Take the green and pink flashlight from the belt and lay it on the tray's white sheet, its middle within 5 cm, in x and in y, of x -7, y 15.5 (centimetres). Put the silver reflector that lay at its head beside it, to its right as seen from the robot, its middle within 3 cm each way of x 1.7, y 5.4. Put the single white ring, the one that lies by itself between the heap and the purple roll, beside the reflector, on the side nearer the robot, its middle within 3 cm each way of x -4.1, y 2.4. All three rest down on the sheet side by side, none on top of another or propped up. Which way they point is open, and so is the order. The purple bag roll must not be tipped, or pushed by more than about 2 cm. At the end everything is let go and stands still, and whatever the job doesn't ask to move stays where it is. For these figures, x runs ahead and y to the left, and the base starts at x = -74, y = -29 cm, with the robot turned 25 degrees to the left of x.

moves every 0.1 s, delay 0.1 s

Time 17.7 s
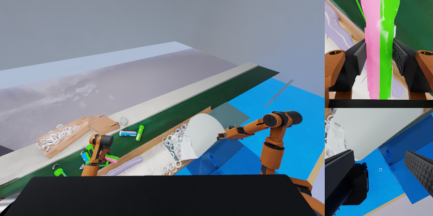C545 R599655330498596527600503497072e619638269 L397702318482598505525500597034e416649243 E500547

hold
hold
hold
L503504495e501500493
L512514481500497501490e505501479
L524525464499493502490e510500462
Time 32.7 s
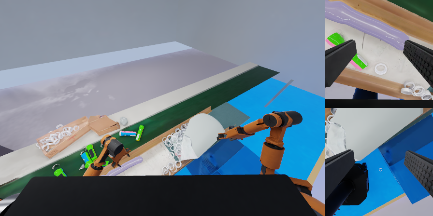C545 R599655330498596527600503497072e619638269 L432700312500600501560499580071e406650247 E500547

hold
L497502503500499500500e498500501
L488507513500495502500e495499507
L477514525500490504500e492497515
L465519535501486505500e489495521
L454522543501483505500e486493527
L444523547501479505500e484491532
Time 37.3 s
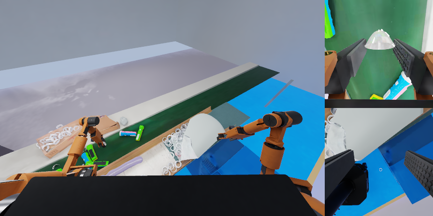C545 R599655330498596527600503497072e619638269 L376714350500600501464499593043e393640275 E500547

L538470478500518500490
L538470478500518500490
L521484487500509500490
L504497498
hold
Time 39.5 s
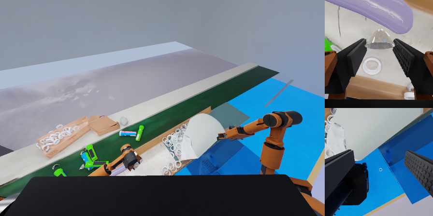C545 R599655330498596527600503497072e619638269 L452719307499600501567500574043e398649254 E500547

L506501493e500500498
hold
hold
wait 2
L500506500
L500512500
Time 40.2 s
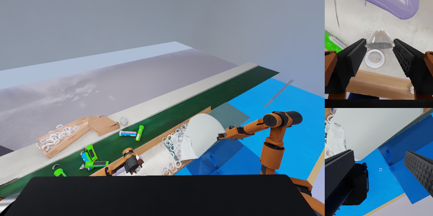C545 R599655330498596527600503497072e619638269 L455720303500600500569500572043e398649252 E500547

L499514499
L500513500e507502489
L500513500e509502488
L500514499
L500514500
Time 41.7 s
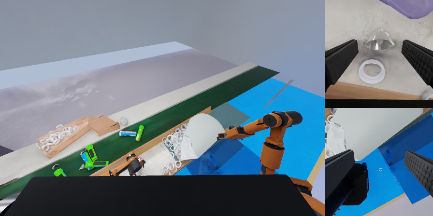C545 R599655330498596527600503497072e619638269 L454733304500600501569500572067e401650248 E500547

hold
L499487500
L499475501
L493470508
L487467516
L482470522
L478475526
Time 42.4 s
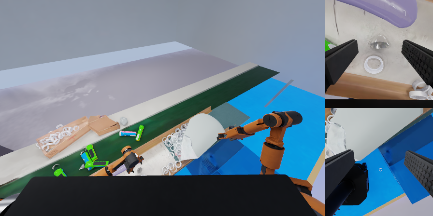C545 R599655330498596527600503497072e619638269 L451719308500600500569500572067e400649251 E500547

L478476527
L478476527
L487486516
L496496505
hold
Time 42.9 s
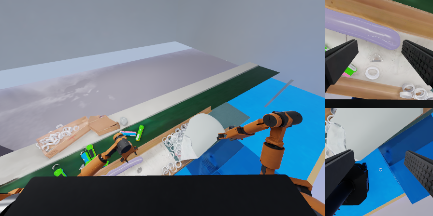C545 R599655330498596527600503497072e619638269 L441708320500600501569499572067e395647261 E500547

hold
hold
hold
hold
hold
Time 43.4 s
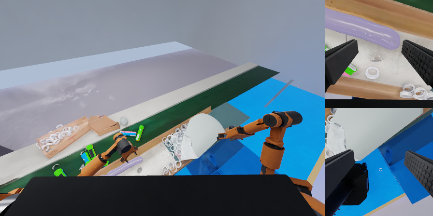C545 R599655330498596527600503497072e619638269 L441708320500600501569499572067e395647261 E500547

hold
hold
hold
hold
hold
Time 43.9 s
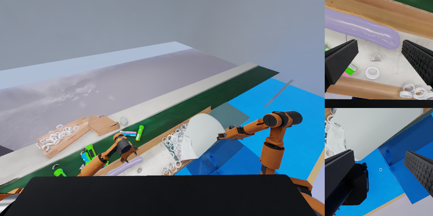C545 R599655330498596527600503497072e619638269 L441708320500600501569499572067e395647261 E500547

hold
hold
hold
hold
hold
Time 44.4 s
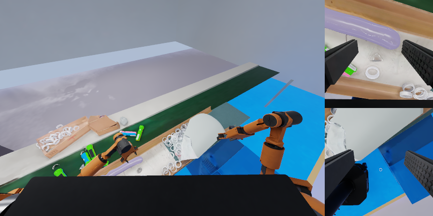C545 R599655330498596527600503497072e619638269 L441708320500600501569499572067e395647261 E500547

done
